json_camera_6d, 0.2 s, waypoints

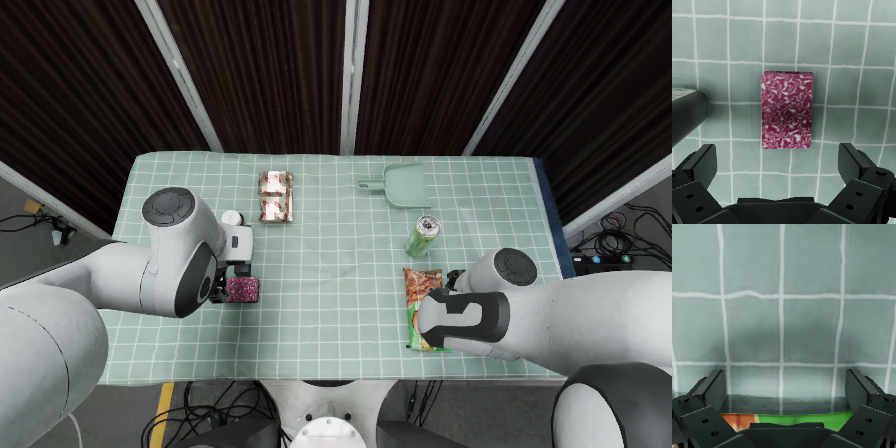R 280 205 876, -2 42 91, 3 91 -42, 85. L -240 109 789, -4 41 91, 5 91 -41, 85. Camera 888, 2 -41 -91
{"right": {"position": [0.280, 0.205, 0.876], "rotation": [0.999, -0.021, 0.035, 0.034, 0.908, -0.417], "gripper": 0.085}, "left": {"position": [-0.240, 0.109, 0.789], "rotation": [0.998, -0.032, 0.057, 0.052, 0.912, -0.407], "gripper": 0.085}}

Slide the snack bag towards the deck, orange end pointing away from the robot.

{"right": {"position": [0.234, 0.205, 0.870], "rotation": [0.998, 0.065, -0.004, -0.060, 0.907, -0.417], "gripper": 0.085}, "left": {"position": [-0.235, 0.117, 0.780], "rotation": [0.999, -0.022, 0.024, 0.030, 0.909, -0.415], "gripper": 0.085}}
